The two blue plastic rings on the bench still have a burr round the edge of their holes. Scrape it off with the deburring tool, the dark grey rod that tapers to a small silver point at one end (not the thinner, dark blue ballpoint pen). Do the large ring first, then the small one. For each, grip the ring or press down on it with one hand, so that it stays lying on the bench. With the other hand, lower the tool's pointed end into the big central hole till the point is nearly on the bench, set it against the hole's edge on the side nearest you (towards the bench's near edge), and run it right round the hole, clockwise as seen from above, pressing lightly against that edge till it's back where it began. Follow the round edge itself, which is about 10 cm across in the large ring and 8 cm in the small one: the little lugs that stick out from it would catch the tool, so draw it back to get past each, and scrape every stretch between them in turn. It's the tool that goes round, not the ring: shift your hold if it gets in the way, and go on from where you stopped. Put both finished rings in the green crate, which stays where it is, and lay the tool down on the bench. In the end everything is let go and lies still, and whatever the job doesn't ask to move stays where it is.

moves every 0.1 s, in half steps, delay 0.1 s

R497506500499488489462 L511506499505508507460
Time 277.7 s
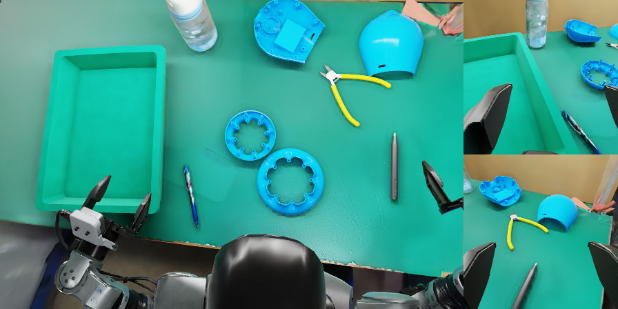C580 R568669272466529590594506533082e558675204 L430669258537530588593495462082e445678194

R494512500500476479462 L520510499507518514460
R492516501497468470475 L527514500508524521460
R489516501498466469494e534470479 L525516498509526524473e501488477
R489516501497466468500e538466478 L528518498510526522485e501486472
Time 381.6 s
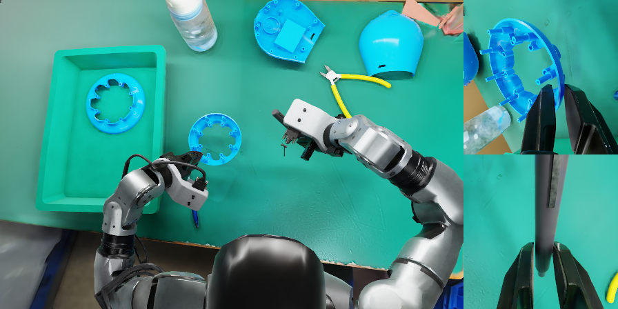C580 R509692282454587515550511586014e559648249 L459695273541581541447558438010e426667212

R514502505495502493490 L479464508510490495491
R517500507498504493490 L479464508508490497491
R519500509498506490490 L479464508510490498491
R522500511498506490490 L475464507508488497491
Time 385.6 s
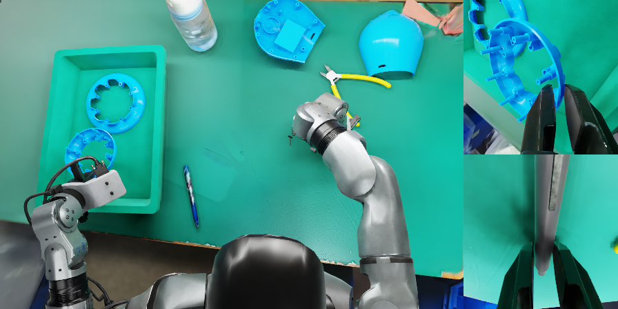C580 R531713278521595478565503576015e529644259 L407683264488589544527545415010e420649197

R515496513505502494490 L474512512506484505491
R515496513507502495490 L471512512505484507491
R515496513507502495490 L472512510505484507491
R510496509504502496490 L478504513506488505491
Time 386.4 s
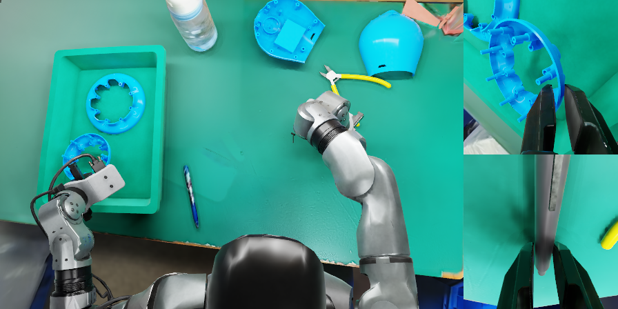C580 R533712280524595480566499575015e529644258 L402691263482590539539543419010e420650198

L482502514507494507491
L484500512507494507491
L485500514507494507491
L485498514507494507491
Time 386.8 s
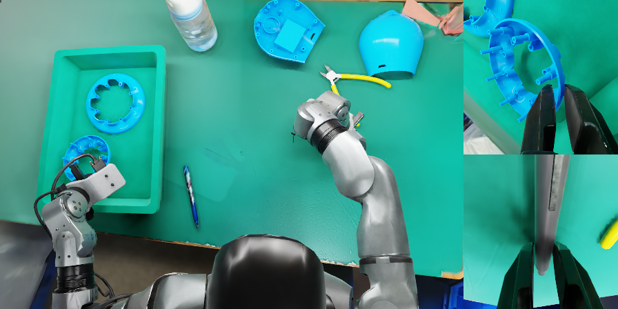C580 R533712280524595480566499575015e529644258 L401694263481591537542542420010e420651199

L485496514509496505491
L485494514509496505491
L487490515509498505491
L490492515509498505491
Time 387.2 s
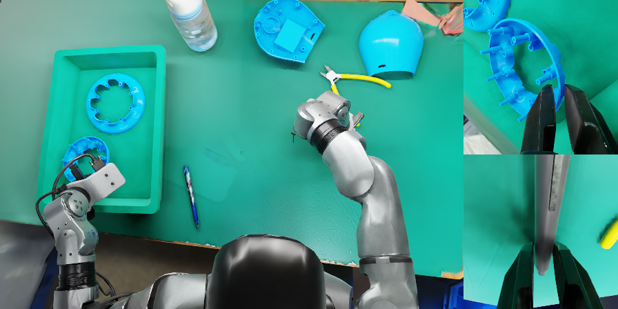C580 R533712280524595480566499575015e529644258 L400696263479591537545542421010e420651200

L490494515507500507491
L491496516509500505491
L490496515507500507491
L491496516509500505491
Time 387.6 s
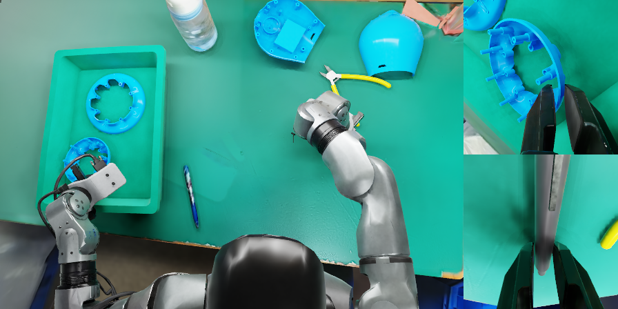C580 R533712280524595480566499575015e529644258 L399698263479591536545542421010e420652200

L492496515509500505491
L491496513509500505491
L492498512509500505491
L491496513507498507491
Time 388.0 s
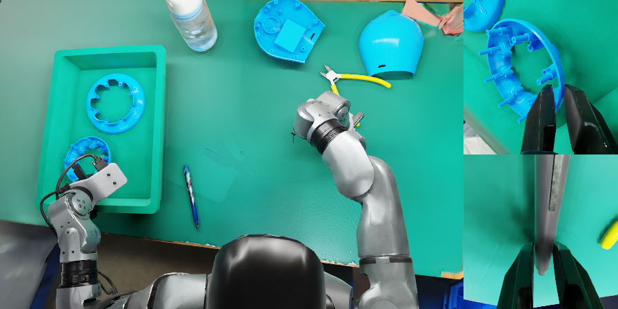C580 R533712280524595480566499575015e529644258 L399699263479591537545542421010e420652200

L491492513507498507491
L492488512506498505491
L492486515507500504491
L492486515507500504491
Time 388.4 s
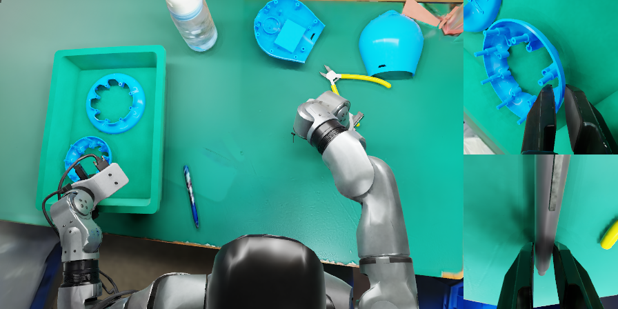C580 R533712280524595480566499575015e529644258 L399700263479591537545543421009e420653200

L492486515507500504491
L495486512507500504491
L495488509507500504491
L496490507
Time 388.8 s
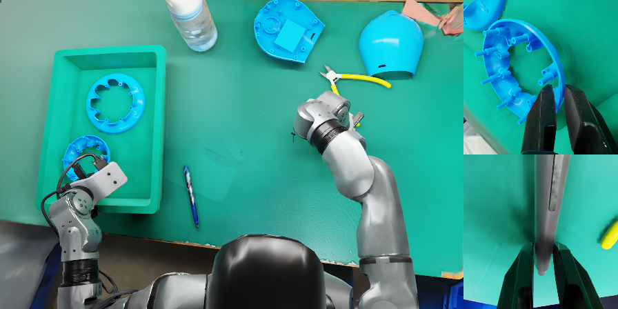C580 R533712280524595480566499575015e529644258 L399699264478590538545544422009e420653200

L497496503
hold
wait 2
L500506500
L500512500
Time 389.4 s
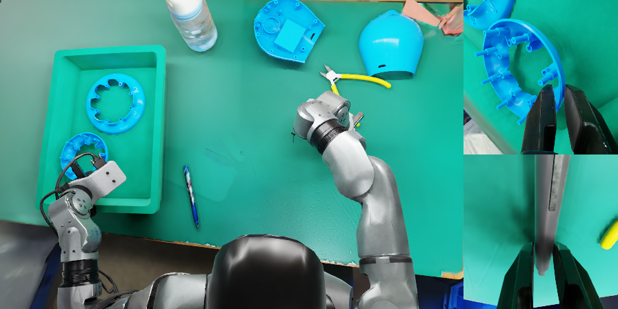C580 R533712280524595480566499575015e529644258 L398698265477589540544546423009e420653200

R500500500500500500520 L501512499497500500515
R500500500500500500520 L503510497497502500515
R500500500500500500517 L503504497497502500512
hold
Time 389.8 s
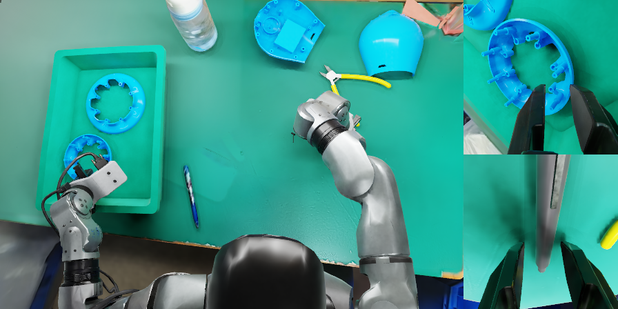C580 R533712280524595480566499575032e529644258 L398700265476588540544547423022e421653200

hold
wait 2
R500482500501500501500 L505476491
R500464500 L510448482
R496442496506502511500 L510408485
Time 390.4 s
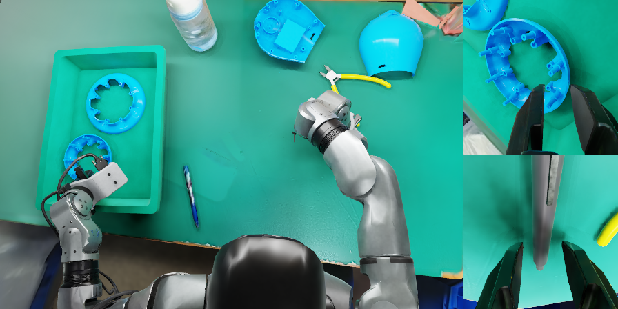C580 R534711280524595481566498575033e531643259 L398698263476589538543545422022e420652200

R490432494511500518500 L509386492
R488422492516500527500 L507372498505498497500
R475420492519494530500 L504366501505498497500
R477444493513494522500 L503408503505498497500
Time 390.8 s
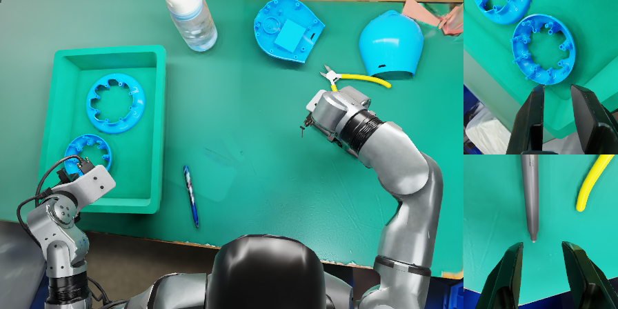C580 R536699281516598489568497573033e542633259 L400680261476589538542545421022e420647197

R474472493505492512500e517476493 L501456501
R481492497502496507500 L500490497
R489496498
R491498498
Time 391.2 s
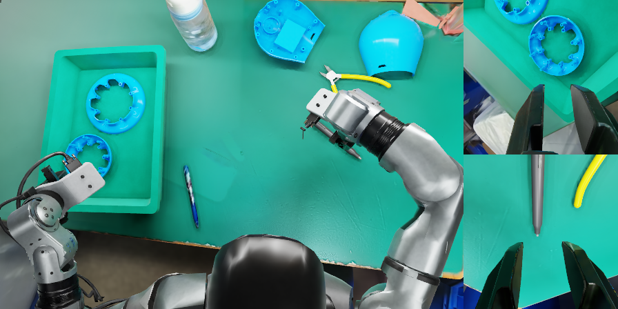C580 R534694280510599494567498574033e547629258 L400671262476589540542546422022e419644198

R491498498
R493498499
R496498499
hold
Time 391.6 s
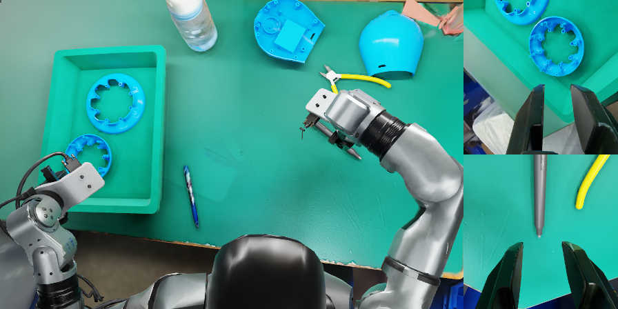C580 R533694280509599494567499574033e548629258 L400671262477589540543546422022e419644198

hold
hold
hold
hold
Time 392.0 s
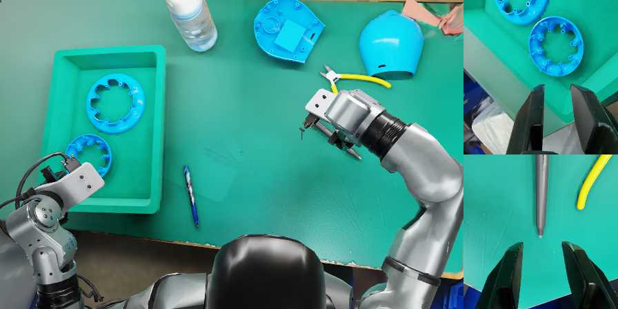C580 R533694280508599494567499574034e548629258 L400671261477589540543546423022e419645198

hold
hold
hold
hold
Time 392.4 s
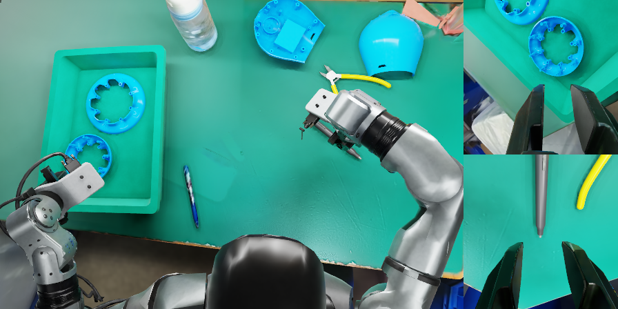C580 R533694280508599494567499574034e548629258 L400671261477589540543546423022e419645198

hold
hold
hold
hold
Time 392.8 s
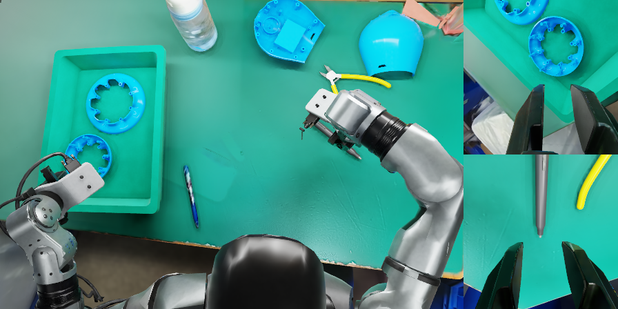C580 R533694280508599494567499574034e548629258 L400671261477589540543546423022e419645198

hold
hold
hold
hold
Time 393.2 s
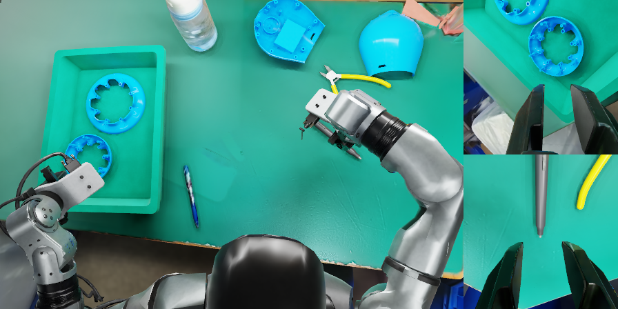C580 R533694280508599494567499574034e548629258 L400671261477589540543546423022e419645198

done
